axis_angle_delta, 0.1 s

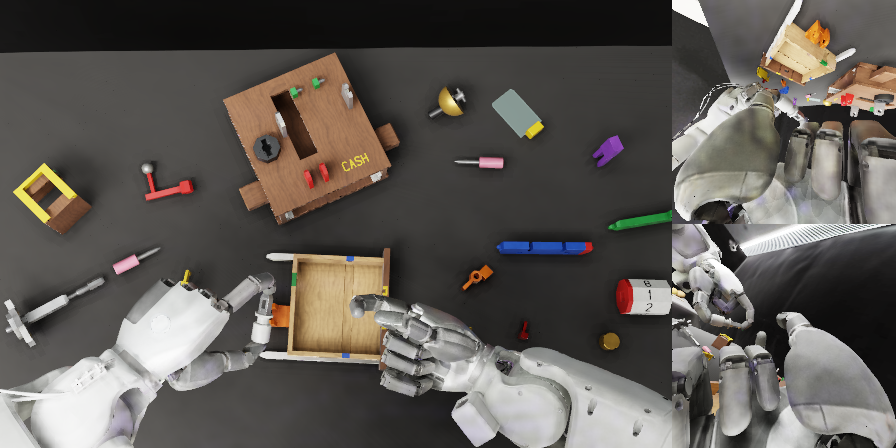R 348 -54 184, 18 77 62, -31 -55 78, 30, tips -49 -73 195, -45 -109 194, -23 -75 100, -5 -78 94, 15 -85 83. L 362 74 151, 12 -58 -81, 91 -26 32, 54, tips -48 67 199, -47 132 199, -17 77 102, 2 78 96, 21 80 84. Camera 260 -6 1026, 23 -3 -97, -11 -99 0

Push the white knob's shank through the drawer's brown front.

right position: 0.0 0.0 0.0; gripper: 3.2; thumb: 0.0 0.0 0.0; index: 0.0 0.1 0.0
left position: 0.2 -6.5 4.6; rotation: -0.98 -0.01 0.21 18.4; gripper: 0.9
